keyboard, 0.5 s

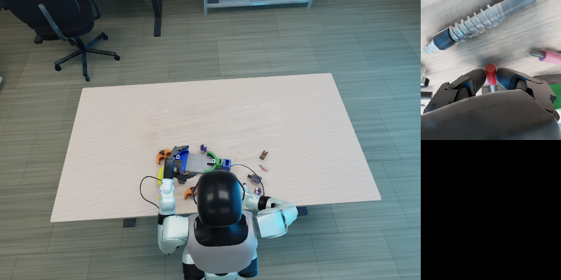R 46 1090 359, 5 87 49, -98 -6 20, 12, tips -10 73 124, -9 93 122, -47 42 56. L -95 881 384, 94 5 34, -29 -40 87, 94, tips 19 25 124, 20 135 130, 46 40 54. Camera 1105, -2 88 47, 100 2 0

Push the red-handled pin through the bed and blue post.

R> d1 w10 x12
